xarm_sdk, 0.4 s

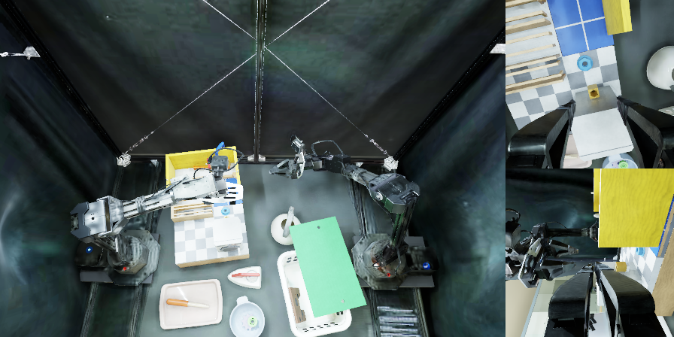R 279 -55 219, -17 99 1, 2 2 -100, 0. L 147 113 264, 21 -6 -98, -2 -100 6, 43. Camera -218 11 1244, 44 0 -90, 2 -100 0
right.set_servo_cartesian([278.7, -55.3, 218.7, -89.3, -1.5, 9.5])
right.set_gripper_position(0)
left.set_servo_cartesian([147.5, 112.8, 263.9, 176.4, -12.2, -0.3])
left.set_gripper_position(606)

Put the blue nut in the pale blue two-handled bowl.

right.set_servo_cartesian([278.4, -55.2, 218.8, -89.4, -1.5, 9.6])
left.set_servo_cartesian([163.1, 117.6, 201.0, 179.4, -10.3, 11.1])
left.set_gripper_position(614)
